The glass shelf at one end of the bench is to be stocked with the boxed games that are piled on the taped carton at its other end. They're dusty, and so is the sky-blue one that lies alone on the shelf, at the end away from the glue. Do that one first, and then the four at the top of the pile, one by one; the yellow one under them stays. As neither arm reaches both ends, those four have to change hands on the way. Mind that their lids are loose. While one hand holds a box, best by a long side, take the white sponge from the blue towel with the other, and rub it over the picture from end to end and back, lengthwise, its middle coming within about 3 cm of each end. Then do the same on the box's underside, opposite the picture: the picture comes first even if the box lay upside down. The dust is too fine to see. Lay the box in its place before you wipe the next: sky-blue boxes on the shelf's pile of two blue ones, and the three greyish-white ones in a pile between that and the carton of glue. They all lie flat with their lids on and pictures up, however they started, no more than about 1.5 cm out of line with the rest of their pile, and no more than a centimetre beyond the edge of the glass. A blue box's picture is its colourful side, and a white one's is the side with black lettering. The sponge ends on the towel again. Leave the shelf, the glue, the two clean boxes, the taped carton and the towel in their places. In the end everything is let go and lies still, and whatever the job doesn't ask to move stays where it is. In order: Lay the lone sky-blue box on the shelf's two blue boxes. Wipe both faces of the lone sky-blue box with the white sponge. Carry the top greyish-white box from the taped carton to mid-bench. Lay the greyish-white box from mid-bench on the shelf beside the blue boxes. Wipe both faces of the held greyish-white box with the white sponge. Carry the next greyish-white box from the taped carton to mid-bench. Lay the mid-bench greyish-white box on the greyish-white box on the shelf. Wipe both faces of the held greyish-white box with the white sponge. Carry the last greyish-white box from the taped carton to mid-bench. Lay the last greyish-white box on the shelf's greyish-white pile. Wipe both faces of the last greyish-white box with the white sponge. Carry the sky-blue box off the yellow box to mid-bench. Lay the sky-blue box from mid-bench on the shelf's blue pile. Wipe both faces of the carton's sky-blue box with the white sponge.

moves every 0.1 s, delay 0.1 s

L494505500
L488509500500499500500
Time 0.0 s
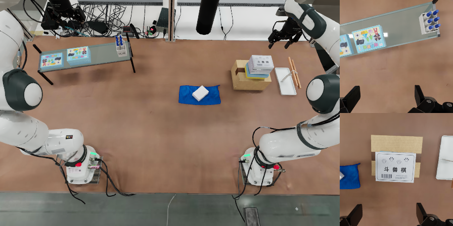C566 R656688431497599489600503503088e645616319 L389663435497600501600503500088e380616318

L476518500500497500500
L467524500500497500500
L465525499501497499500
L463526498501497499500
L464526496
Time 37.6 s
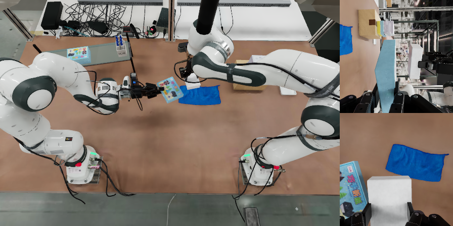C566 R536701389501600503597498523059e628615310 L500719383600500508500400500026e390619326

R466501464496483501490
R471500471496486501490
R473505475496487501490
R477509480496488501490
R478512483497489501490
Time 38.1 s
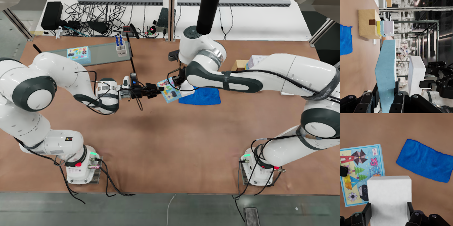C566 R527702379501600503593499537059e626616310 L500719383600500508500400500026e390619326

R480512485497490501490
R485512489498492501490
R490511493498493500490
R493510496499495500490
R495510497499495500490
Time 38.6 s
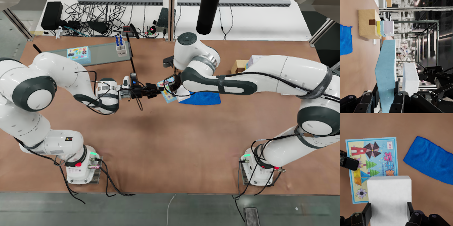C566 R522707375500600501591500542059e623617312 L500719383600500508500400500026e390619326

R496510496499495501490
R497509496499496501490
R498508496499496500490
R499507496499496500490
R499505496500496500490
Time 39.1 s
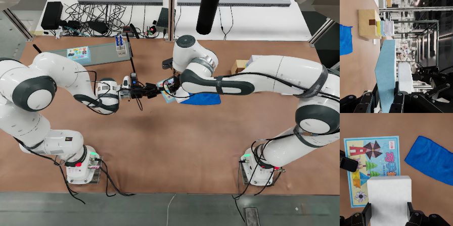C566 R521710375500600500590500543059e622617313 L500719383600500508500400500026e390619326

R499503496500496501490
R499502496500496500490
R499501496500496500490
R499500496499496500490
R499500496499496500490
R499500496499497500490
R499500496499497500490
R499500496499497500490
R499500496499497500490
R499500496499497500490
R500500497499497500490
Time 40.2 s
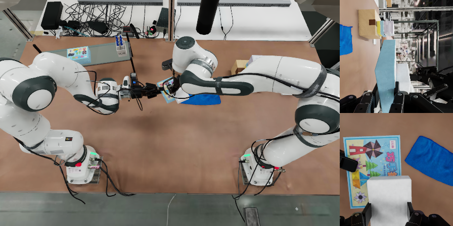C566 R521711375500600500590500544059e622617314 L500719383600500508500400500026e390619326

R500500498
hold
hold
hold
hold
hold
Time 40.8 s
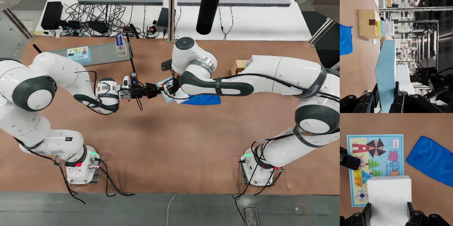C566 R521712374500600500589500546059e622617314 L500719383600500508500400500026e390619326

hold
hold
hold
R501500498
R500500498
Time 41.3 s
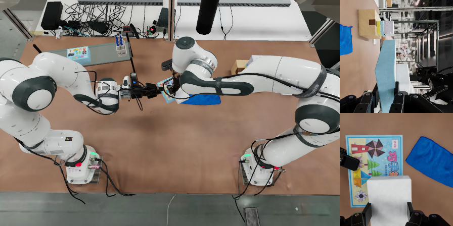C566 R521712374500600500589500546059e622617314 L500719383600500508500400500026e390619326

R500501498
R499501498
R498503498
R497503498500502501490
R496503501
R494502505
R490502514
R486502522
R481502531
R479502538
